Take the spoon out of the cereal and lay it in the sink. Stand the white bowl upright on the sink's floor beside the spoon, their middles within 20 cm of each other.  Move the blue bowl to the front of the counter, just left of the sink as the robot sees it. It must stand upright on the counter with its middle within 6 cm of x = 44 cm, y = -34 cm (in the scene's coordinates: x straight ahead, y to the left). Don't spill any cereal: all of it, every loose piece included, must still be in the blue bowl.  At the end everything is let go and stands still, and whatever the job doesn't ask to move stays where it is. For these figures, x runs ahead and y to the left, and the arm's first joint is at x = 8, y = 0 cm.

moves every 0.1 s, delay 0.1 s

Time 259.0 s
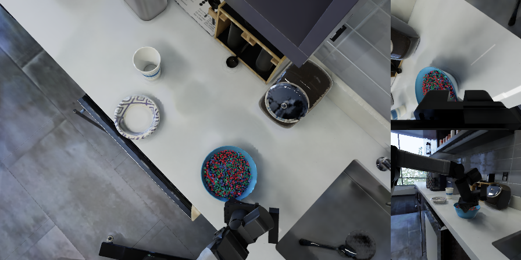C579 R527742244527586543504544410004

R529492461
R530492463
R530492466
R528493469
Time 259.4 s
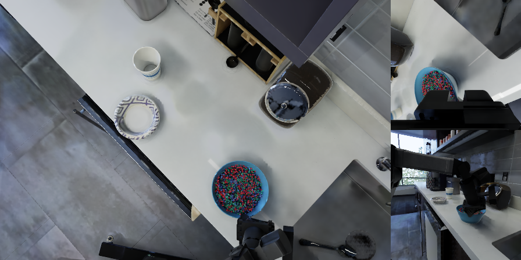C579 R537742231527587542504542410004

R522492476
R519492479
R516492482
R515492484
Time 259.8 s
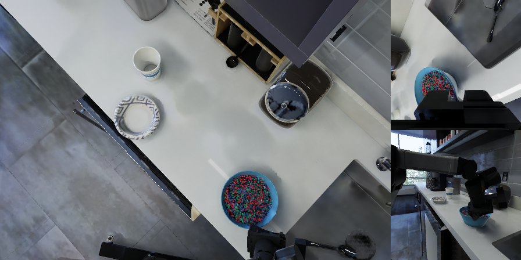C579 R542742225527587542505542410004

R513492485
R512493486
R512494487
R512494488
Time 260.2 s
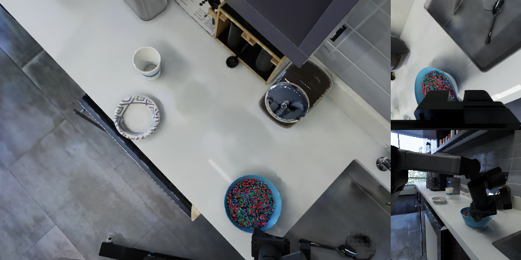C579 R544742222526587543506543410004

R513495487
R513496487
R513498487
R511497489
